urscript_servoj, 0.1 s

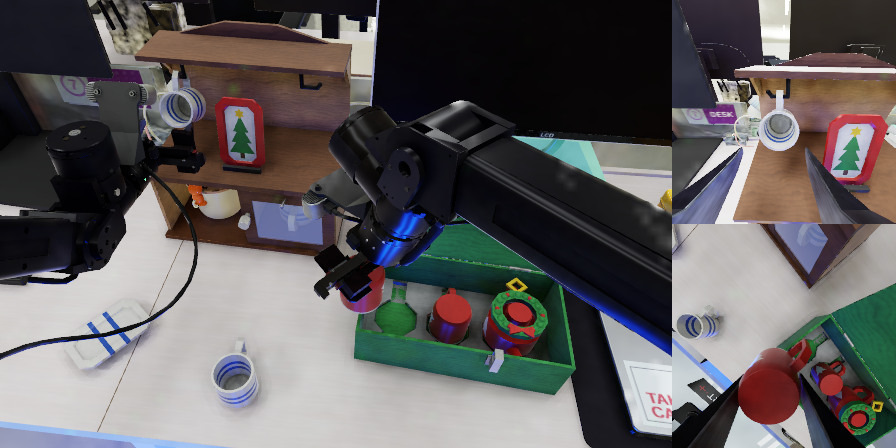R joints 43 112 107 -66 -1 -4, 322 2 163, 21 23 -95, 74 -67 0, 54. L joints 1 98 53 40 3 -1, 510 308 217, 100 -2 -9, -2 -100 1, 72. Camera -17 -6 607, 68 8 -72, 12 -99 0
servoj([0.7572, 1.9534, 1.8601, -1.1546, -0.0146, -0.0778]) # right
rq_move(99) # right
servoj([0.0217, 1.7145, 0.9220, 0.7020, 0.0525, -0.0097]) # left
rq_move(45) # left

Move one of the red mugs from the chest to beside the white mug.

servoj([0.8213, 1.9496, 1.8470, -1.1534, 0.0016, -0.0266]) # right
rq_move(128) # right
servoj([0.0231, 1.7155, 0.9115, 0.7329, 0.0692, 0.0000]) # left
rq_move(47) # left
